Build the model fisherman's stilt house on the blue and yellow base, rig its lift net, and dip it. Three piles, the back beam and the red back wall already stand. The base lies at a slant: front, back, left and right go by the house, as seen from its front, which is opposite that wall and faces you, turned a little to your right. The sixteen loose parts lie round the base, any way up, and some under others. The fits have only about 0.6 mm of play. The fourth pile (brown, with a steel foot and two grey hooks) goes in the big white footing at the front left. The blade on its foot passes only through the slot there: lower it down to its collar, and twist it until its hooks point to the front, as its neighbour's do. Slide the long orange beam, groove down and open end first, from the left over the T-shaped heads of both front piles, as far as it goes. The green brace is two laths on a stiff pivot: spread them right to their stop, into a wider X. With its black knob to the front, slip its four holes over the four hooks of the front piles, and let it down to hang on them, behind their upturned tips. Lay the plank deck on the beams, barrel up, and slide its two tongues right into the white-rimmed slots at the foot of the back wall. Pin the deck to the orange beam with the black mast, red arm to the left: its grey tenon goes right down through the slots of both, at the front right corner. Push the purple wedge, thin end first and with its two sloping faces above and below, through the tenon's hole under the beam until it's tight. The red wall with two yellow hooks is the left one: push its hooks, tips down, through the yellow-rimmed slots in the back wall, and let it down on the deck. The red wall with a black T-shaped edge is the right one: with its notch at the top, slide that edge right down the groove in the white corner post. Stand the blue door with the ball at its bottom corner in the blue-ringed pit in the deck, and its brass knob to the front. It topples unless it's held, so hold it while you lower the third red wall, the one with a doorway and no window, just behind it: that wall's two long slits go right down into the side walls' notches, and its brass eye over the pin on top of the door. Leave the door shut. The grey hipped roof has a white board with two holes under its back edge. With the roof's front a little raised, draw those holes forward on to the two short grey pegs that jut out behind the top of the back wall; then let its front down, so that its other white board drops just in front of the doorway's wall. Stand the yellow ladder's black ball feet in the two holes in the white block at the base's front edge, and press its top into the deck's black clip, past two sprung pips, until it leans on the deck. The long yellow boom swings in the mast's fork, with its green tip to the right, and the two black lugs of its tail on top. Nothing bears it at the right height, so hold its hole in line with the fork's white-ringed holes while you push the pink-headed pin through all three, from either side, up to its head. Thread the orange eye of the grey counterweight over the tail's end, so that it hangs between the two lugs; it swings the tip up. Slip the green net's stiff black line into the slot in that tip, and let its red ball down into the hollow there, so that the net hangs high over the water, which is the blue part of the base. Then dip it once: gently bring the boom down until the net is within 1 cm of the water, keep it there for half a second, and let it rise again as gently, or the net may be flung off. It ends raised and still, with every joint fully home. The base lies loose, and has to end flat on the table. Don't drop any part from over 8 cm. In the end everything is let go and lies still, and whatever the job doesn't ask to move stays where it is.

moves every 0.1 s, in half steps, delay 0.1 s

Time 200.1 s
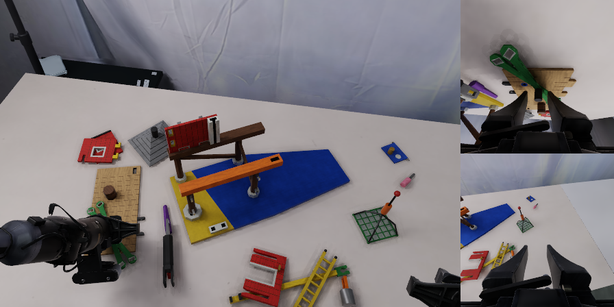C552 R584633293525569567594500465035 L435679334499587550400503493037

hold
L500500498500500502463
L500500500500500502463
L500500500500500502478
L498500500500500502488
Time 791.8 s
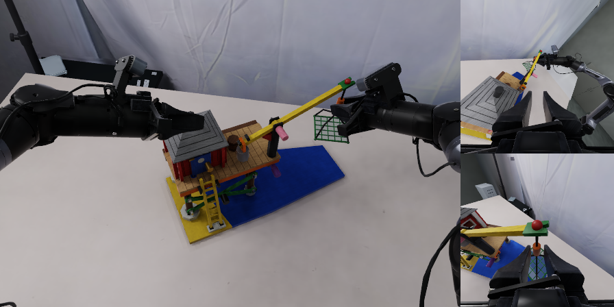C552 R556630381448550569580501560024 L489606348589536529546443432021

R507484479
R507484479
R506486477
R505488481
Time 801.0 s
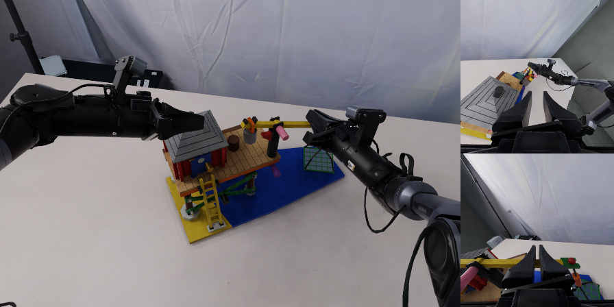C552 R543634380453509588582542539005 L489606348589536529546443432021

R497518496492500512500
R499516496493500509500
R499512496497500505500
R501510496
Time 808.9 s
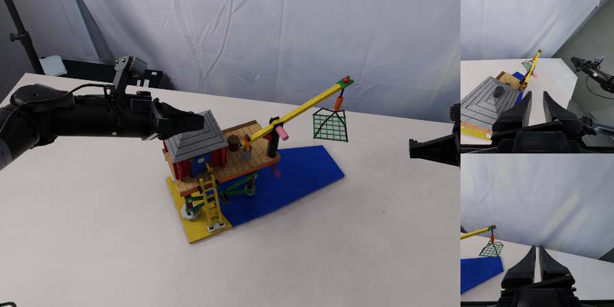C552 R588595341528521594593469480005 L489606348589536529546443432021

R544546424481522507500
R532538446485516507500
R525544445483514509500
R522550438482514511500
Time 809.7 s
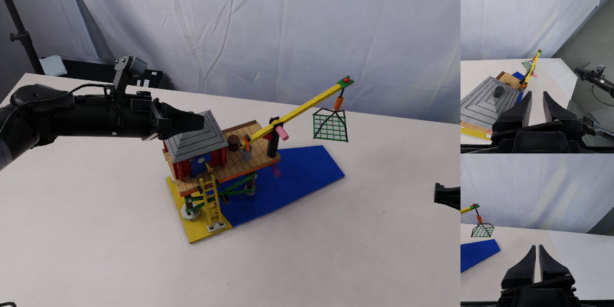C552 R596604321541537584591474467005 L489606348589536529546443432021

R504566426479512518500
R503554447482508513500
R494556450483506517500
R487562447481506519500
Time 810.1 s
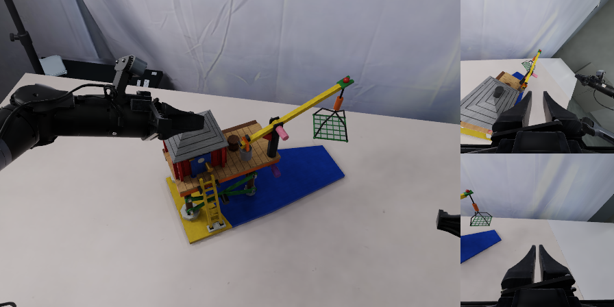C552 R596610312542545579591478464005 L489606348589536529546443432021

R481574436480506524500
R484558454483504517500
R477558457485502519500
R473558460485500519500
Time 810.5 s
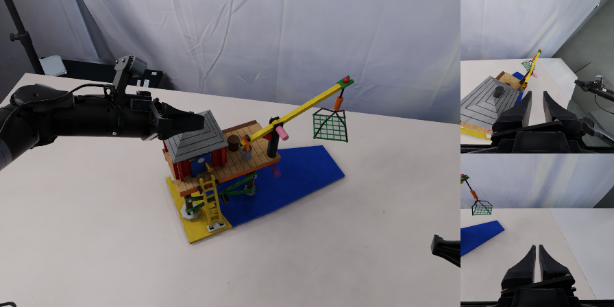C552 R593618303539556573592486463005 L489606348589536529546443432021

R471560458485500521500
R471556462485500519500
R481542473488500514500
R482538479490498512500
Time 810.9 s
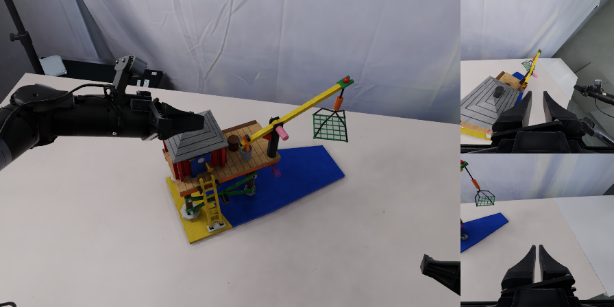C552 R589625298533563570593493463005 L489606348589536529546443432021

R483534483491498510500
R483534485491498510500
R485532484493498509500
R486528486493498507500
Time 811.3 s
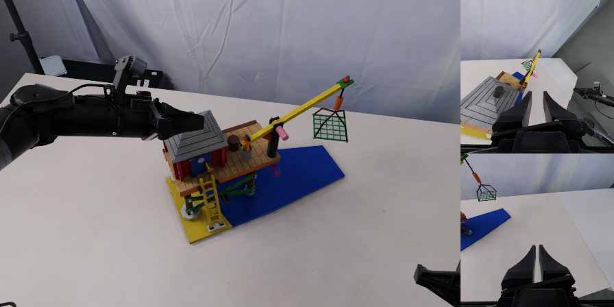C552 R586627295530566569593496463005 L489606348589536529546443432021

R486528488493496507500
R488526488493498507500
R488528488493498507500
R492524491493498505500
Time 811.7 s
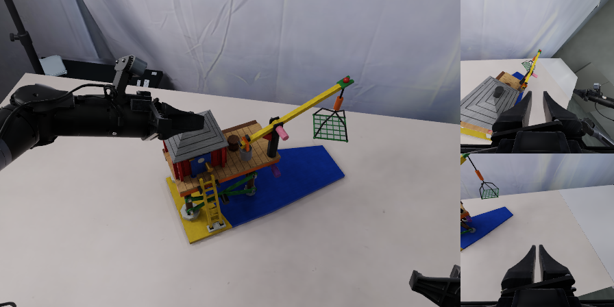C552 R584629294528567569593498464005 L489606348589536529546443432021

R495520493494498503500
R497516494494498503500
R499516494494500503500
R499516496
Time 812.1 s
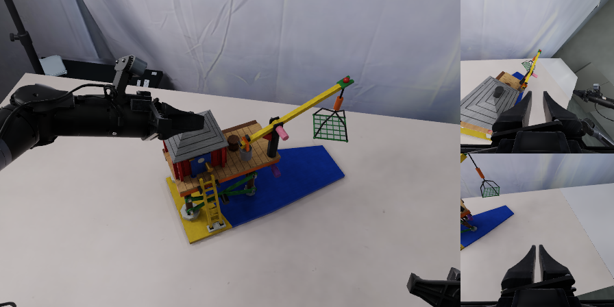C552 R583630293526568569594499465005 L489606348589536529546443432021

R499514496
R499514496
R499512496
R500508498
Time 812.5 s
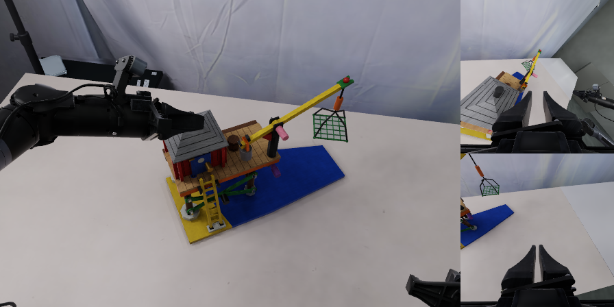C552 R583631293526568568594500465005 L489606348589536529546443432021

R502504500
hold
hold
hold
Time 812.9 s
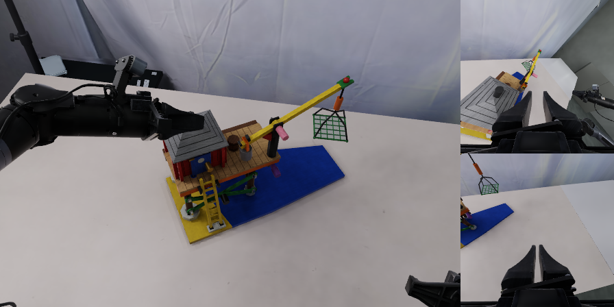C552 R583631293525569568594500465005 L489606348589536529546443432021

hold
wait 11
L472508501499492506529
L441518500500484514529
L445518499500484512516
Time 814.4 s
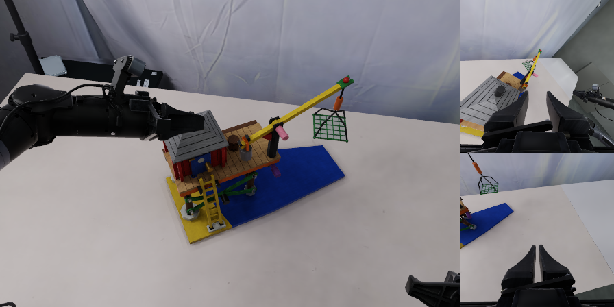C552 R583632293525569567594500465005 L488606348588537529546443432034

L437522498499482516500
L428526496499480518500
L416530494499476520500
L411532488500474522500
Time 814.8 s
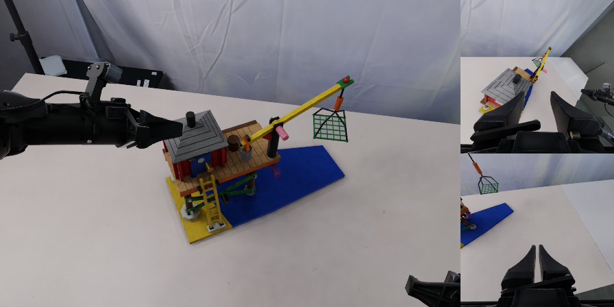C552 R583632293525569567594500465005 L476609347581545538558448437049

L413534486498474523500
L415534486497474521500
L414536484497474521500
L414538482498472523500
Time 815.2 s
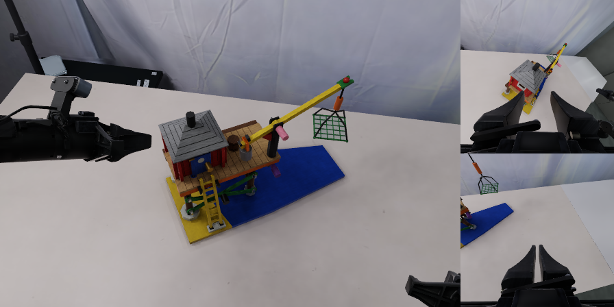C552 R583632293525569567594500465005 L462614344570554548571455446049

L418536481500472522500
L417536479500472522500
L415536478500472522500
L421534479499474520500
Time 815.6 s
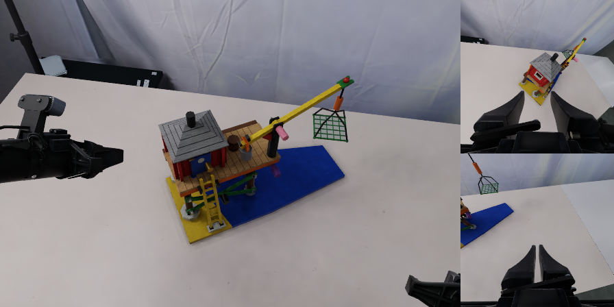C552 R583632293525569567594500465005 L449619340556561556583465456049

L419534477499472520500
L417534475500472522500
L425530478499472520500
L423528474501472520500
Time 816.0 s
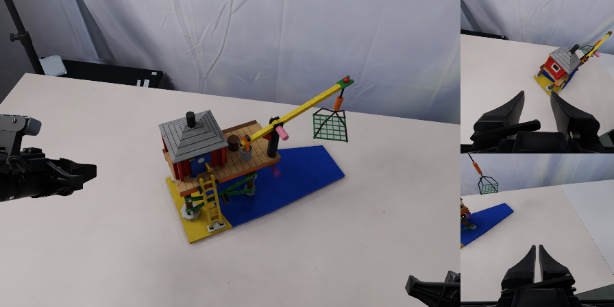C552 R583632293525569567594500465005 L437624336540567562591475469049

L420528473502470522500
L427526474501474520500
L433524475501474518500
L439520476503476518500
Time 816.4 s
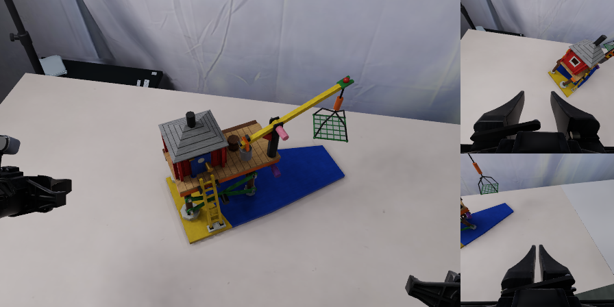C552 R583632293525569567594500465005 L426628332525570567597484480049

L444518479503478516500
L451514484502480514500
L464510490502486510500
L470508491503488508500
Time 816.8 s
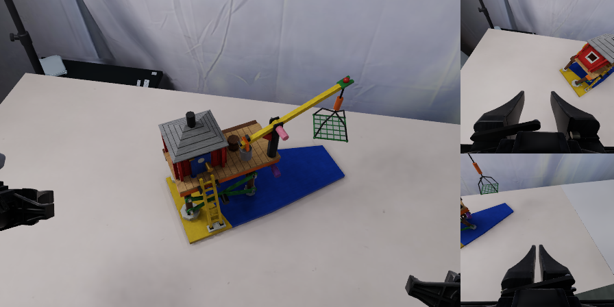C552 R583632293525569567594500465005 L418631328512571569599492491049

L474508490503490508500
L476506492503490508500
L476506492501490508500
L477506494501490508500
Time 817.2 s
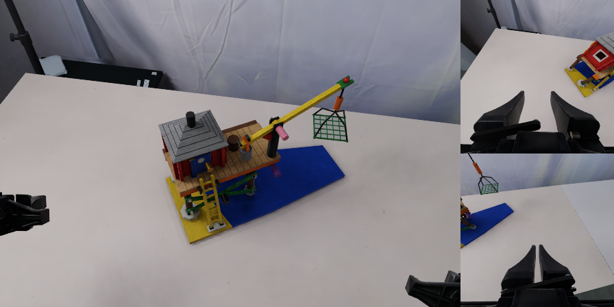C552 R583632293525569567594500465005 L414632326506571570600496496049

L477506494503490508500
L479506493503492508500
L483504497503494506500
L488502500
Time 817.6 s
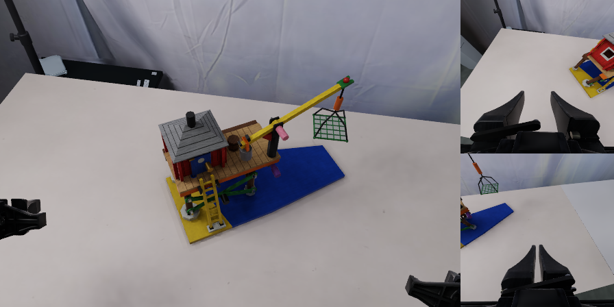C552 R583632293525569567594500465005 L412633324501571570600499499049

L490500502
L492500501
L492500501
L494500501
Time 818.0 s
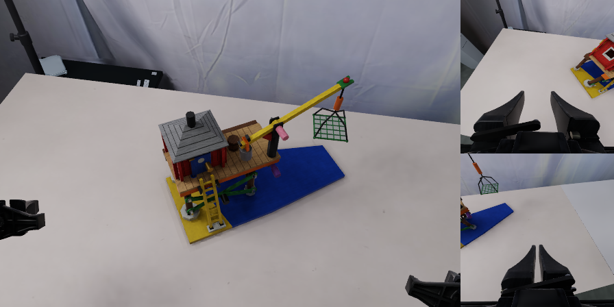C552 R583632293525569567594500465005 L411633324500571570600500500049

L496500503
hold
hold
hold
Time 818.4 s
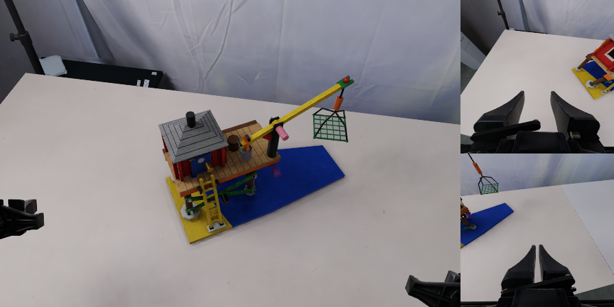C552 R583632293525569567594500465005 L410633324499571571600501501049

hold
R500500500500500500540
R500500500500500500540
R500500500500500500531
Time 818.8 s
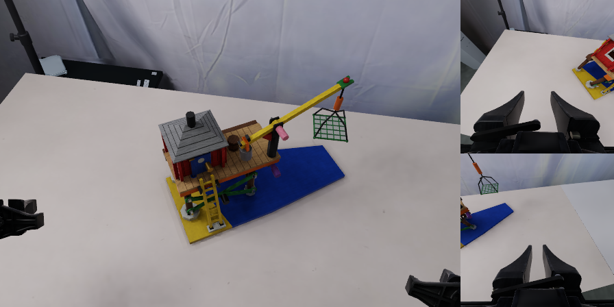C552 R583632293525569567594500465028 L410633324499571571600501501049

R500500500500500500512
hold
hold
hold
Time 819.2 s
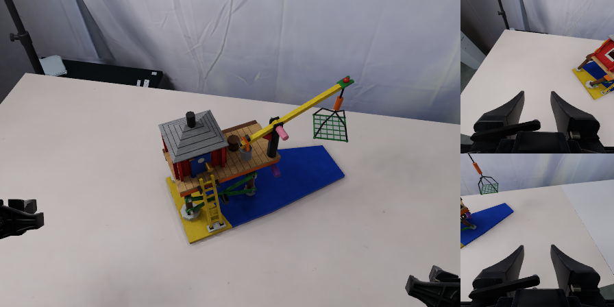C552 R583632293525569567594500465049 L410633324499571571600501501049

hold
hold
hold
hold
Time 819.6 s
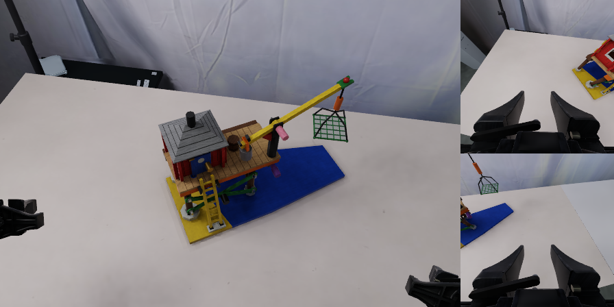C552 R583632293525569567594500465049 L410633324499571571600501501049

hold
hold
hold
hold
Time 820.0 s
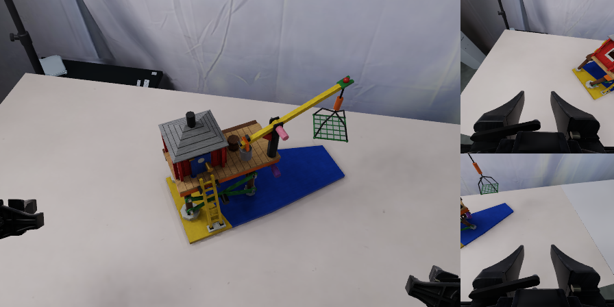C552 R583632293525569567594500465049 L410633324499571571600501501049

hold
hold
hold
hold
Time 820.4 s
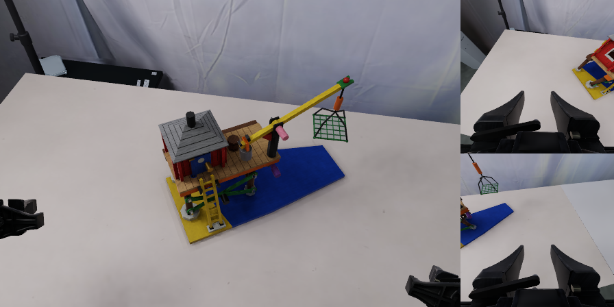C552 R583632293525569567594500465049 L410633324499571571600501501049

done
